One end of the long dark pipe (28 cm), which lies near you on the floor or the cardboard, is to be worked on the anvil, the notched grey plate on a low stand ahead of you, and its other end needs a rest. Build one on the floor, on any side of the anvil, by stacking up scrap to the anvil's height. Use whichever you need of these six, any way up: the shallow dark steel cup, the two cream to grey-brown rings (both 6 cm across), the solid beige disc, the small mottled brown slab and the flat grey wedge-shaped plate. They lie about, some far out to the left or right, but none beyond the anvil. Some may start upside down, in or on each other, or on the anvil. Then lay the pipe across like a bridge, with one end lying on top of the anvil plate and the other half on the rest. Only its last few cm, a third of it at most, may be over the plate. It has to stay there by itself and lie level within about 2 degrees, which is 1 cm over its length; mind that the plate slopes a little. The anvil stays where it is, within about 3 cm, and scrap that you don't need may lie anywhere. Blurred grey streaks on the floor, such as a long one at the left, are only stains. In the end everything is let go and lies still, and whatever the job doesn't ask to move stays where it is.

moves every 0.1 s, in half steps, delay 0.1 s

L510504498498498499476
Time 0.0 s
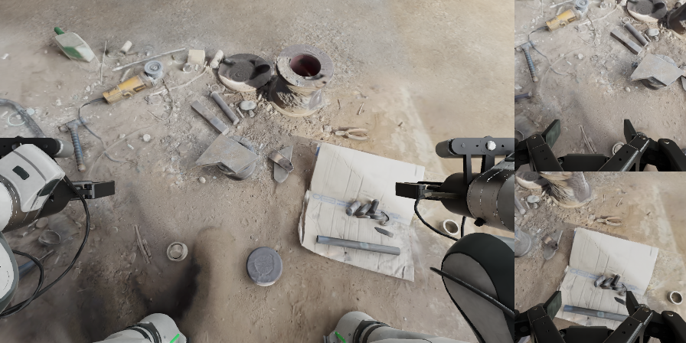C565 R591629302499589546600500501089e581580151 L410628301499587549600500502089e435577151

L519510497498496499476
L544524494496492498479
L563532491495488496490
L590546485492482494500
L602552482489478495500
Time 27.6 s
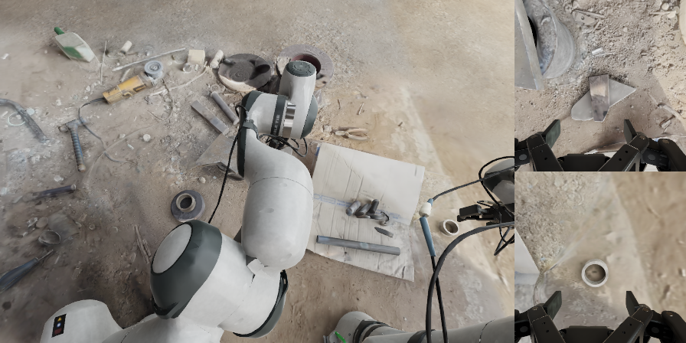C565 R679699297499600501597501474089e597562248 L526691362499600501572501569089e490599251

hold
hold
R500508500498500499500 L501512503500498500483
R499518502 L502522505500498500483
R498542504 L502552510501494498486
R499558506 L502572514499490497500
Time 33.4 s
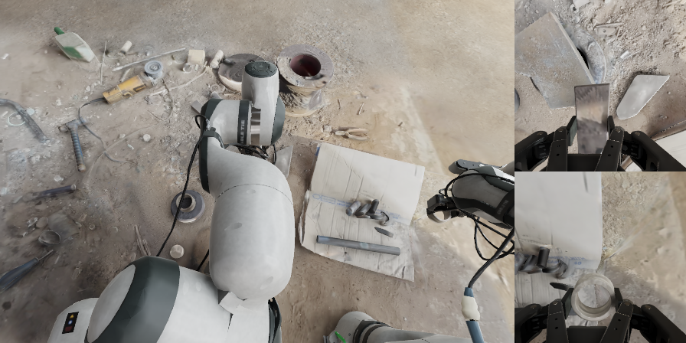C565 R640686301499600500598501479059e592553215 L499682349498600499592502539047e484580237

R371498508500496500490 L386492436503550497490e445432447
R371498508 L391492436503550497490e440436447
R374498507501496498490 L389492435503550499490
R373500509 L388492437503550499490
R371498510500496500490 L385492438502552496490
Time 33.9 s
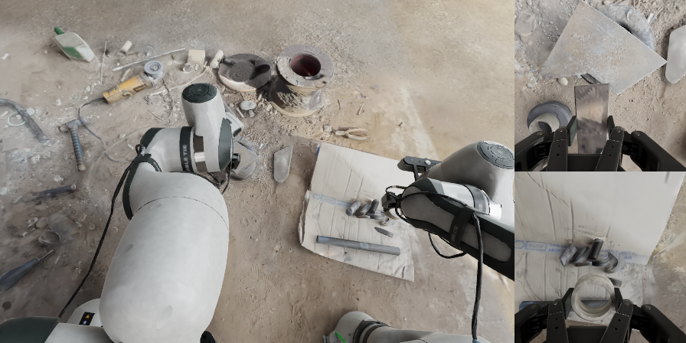C565 R606686304499600500599501483059e590553207 L468682333498600500600502494047e469564225

R371498508500496500490 L388496437502552496490
R372498511500496500490 L398510443503550499490
R371500510 L410522451504552500490
R374500512499498502490 L439546466503532499490
R380500514500496500490 L457560479502512496490
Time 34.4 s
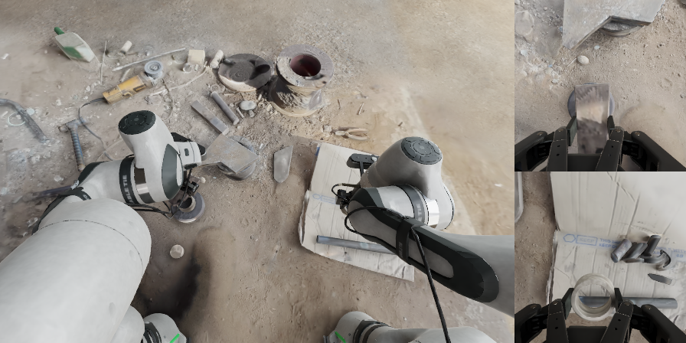C565 R572686306499600500599501487059e586552208 L442685318499600500587501451047e455556219

R398498512 L484570497
R417500509500498500490 L492572503
R451500507 L499552508
R469498506 L502532510
R488500503 L501512507e479500517
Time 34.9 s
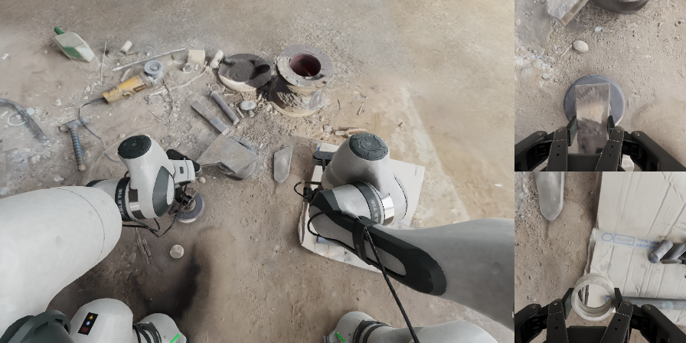C565 R551686308499600500599501490059e582552214 L437701315501600500586499448047e441554230

R496498500 L506504505e489500506
L506496507
L504498506
L504498506
L504498506
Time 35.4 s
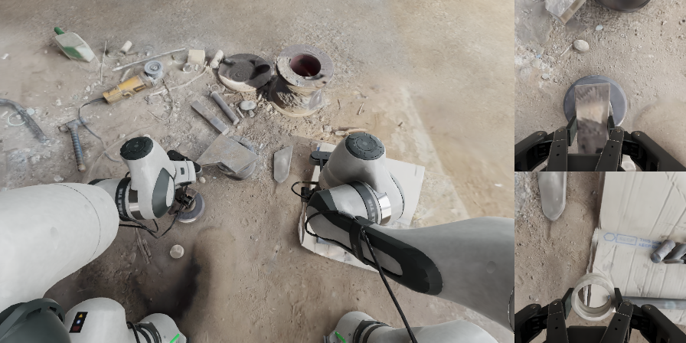C565 R550686308499600500599501490059e581552214 L437702315500600500586500448047e439554232

L502498505
hold
hold
hold
hold
